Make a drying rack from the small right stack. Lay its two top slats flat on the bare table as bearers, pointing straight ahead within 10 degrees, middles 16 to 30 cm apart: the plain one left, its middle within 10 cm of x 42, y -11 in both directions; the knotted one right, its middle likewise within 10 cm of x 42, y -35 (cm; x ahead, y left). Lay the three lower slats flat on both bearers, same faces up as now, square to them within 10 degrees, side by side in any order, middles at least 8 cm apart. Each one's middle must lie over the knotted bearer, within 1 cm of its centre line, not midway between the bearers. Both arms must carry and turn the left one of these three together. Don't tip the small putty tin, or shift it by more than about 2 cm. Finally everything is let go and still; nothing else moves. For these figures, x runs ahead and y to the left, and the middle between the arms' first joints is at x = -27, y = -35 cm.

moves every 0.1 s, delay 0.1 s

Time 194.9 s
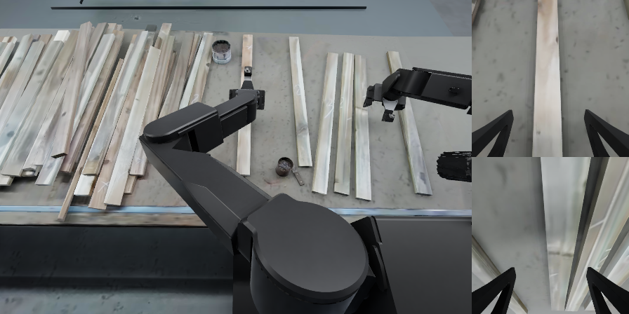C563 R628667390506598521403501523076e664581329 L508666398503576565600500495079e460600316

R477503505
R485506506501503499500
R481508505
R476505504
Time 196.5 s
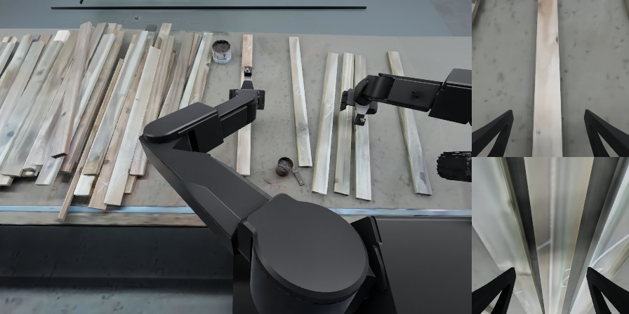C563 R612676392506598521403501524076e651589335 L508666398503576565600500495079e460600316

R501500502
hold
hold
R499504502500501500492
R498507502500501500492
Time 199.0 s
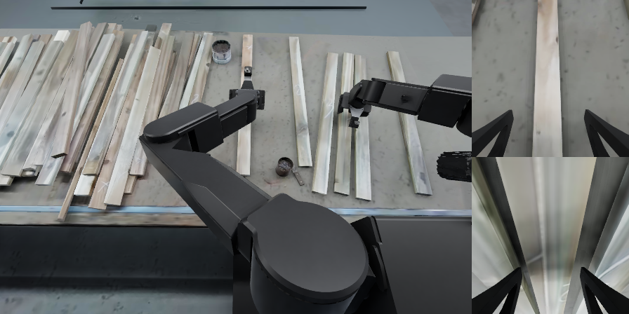C563 R611683394506598521403500526063e646594336 L508666398503576565600500495079e460600316

R498505500
R499507499
R499506499
R499503499
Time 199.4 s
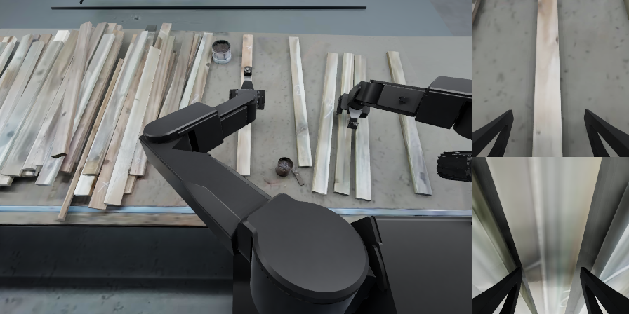C563 R611685394506598521403500526063e646595336 L508666398503576565600500495079e460600316

R498501500
R498500500500500500460
R498500500500500500460
R498500499500499500460
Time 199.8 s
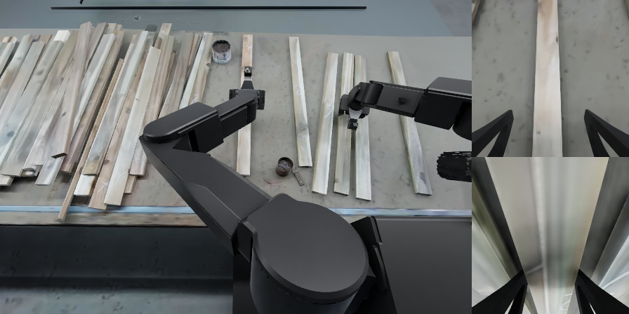C563 R611685394506598521403500526049e645596336 L508666398503576565600500495079e460600316

R498500499500499500460
R498500500500500501460
R498500500
R498501499
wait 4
R499487499
R499474499
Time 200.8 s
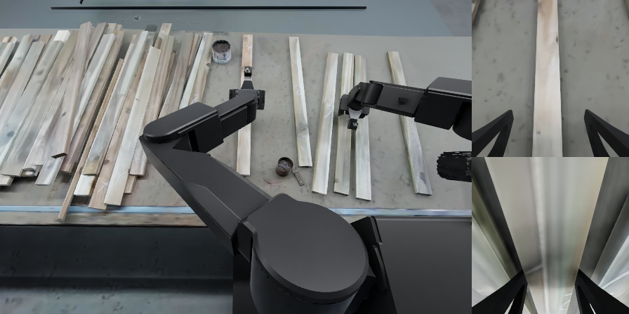C563 R611685394506598521403500526049e645596336 L508666398503576565600500495079e460600316

R513461500
R530450505502499500490
R552464506503501499490
R556483502502502499490
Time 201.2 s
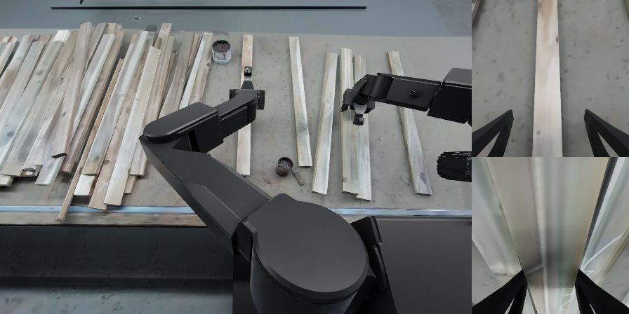C563 R612674392503598520402499521049e651589335 L508666398503576565600500495079e460600316

R553497496
R533497497
R533494499
R537493499501500499490
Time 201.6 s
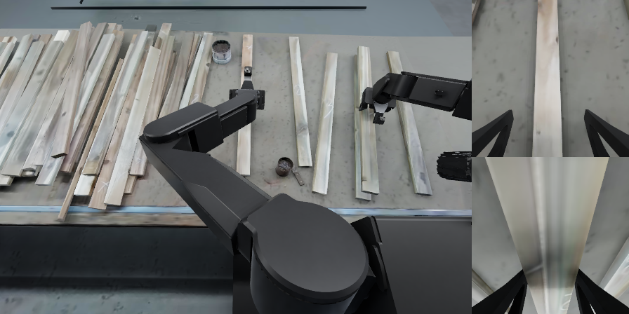C563 R626674391504598520403500522049e662585331 L508666398503576565600500495079e460600316

R551493499
R544491501502503498490
R541489502502503499490
R539489503
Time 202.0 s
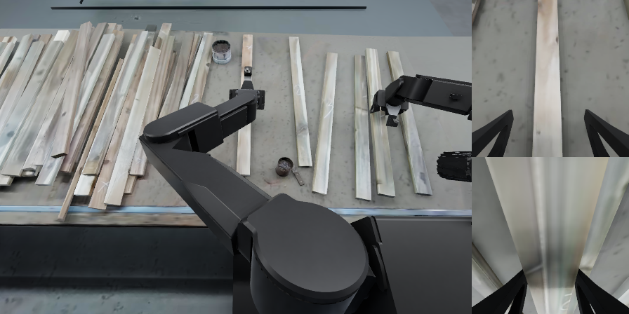C563 R637675389504598519402500521049e668584327 L508666398503576565600500495079e460600316

R550489502502501499490
R544490501502503498490
R545491501502505498490
R544491502502502499490
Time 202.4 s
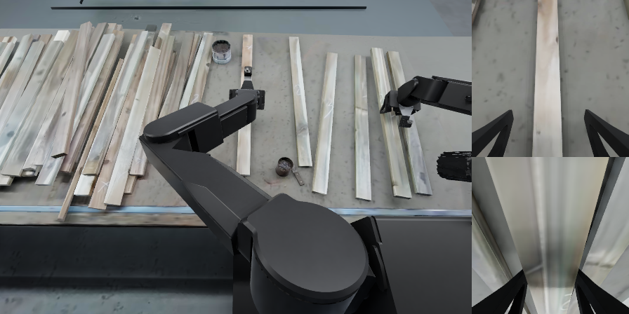C563 R647674388502598520402499518049e674583323 L508666398503576565600500495079e460600316

R553490501502502498490
R548490501502505497490
R547490501502505498490
R545490501
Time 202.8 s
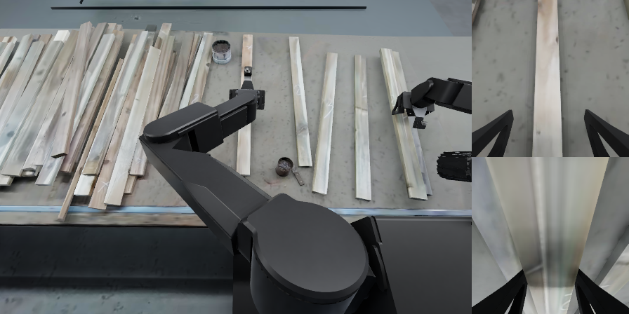C563 R658674387503598520401499516049e679582319 L508666398503576565600500495079e460600316

R554490501502503498490
R548490501502505497490
R548490499501505498490
R545490499
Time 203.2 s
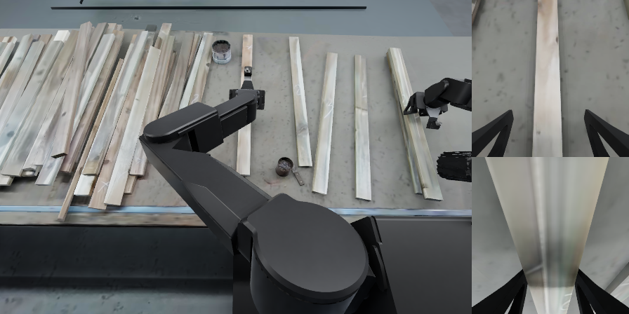C563 R669674386502598520401499515049e682581316 L508666398503576565600500495079e460600316

R555490499502504498490
R549491498502506497490
R549496496501505497490
R546502495
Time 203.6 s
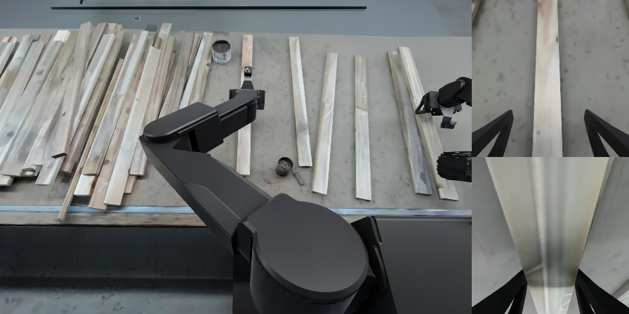C563 R680673387501598521401499513049e685581314 L508666398503576565600500495079e460600316

R547502495501504498490
R539510495501506497490
R528518495501505498490
R518518497500503499490
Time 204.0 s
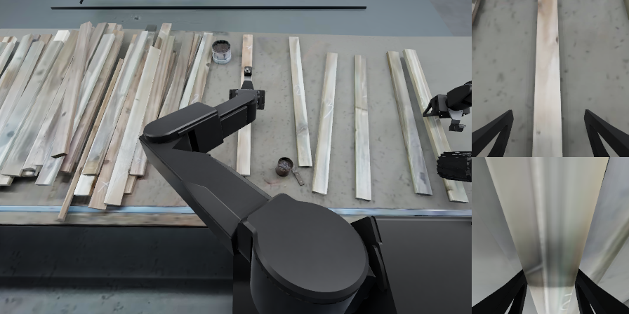C563 R690677386502598521401499514049e685584313 L508666398503576565600500495079e460600316

R511515500
R503508505
R503504506
R504504503
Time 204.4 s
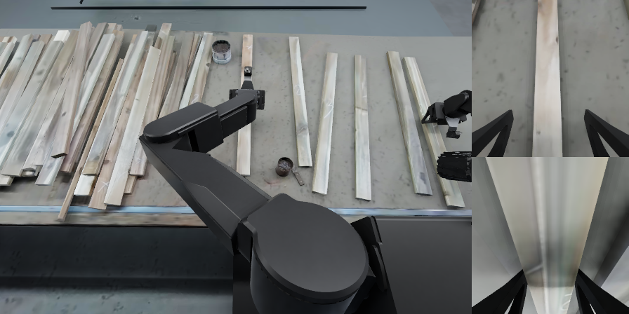C563 R693685384504598520401501514049e683588314 L508666398503576565600500495079e460600316

R506502502501503500490
R506500501
R505500501
R504500501501502500533
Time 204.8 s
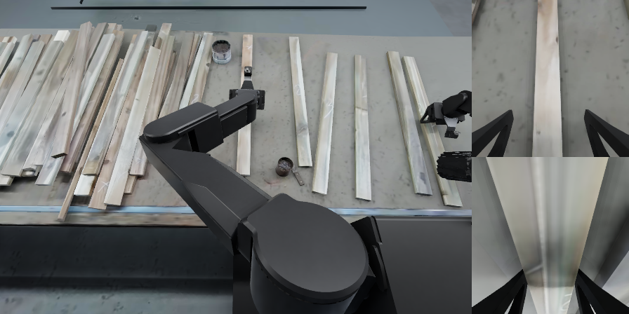C563 R693686385503598521401500514049e682589315 L508666398503576565600500495079e460600316

R504500500501502500533
R504500499500502500529
R504499500500502500509
R503498500
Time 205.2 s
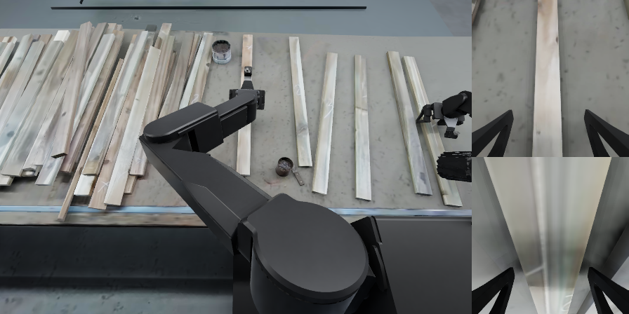C563 R693686385503598522401500514079e682590315 L508666398503576565600500495079e460600316

R502499500
hold
R501489500
R501478500
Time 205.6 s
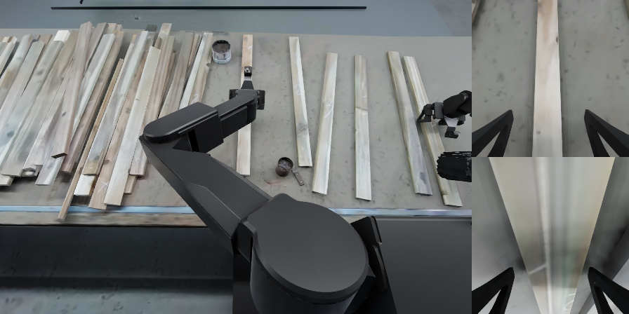C563 R694686385504598521401501516080e682589315 L508666398503576565600500495079e460600316

R496461501
R498449500
R486463499
R472484497
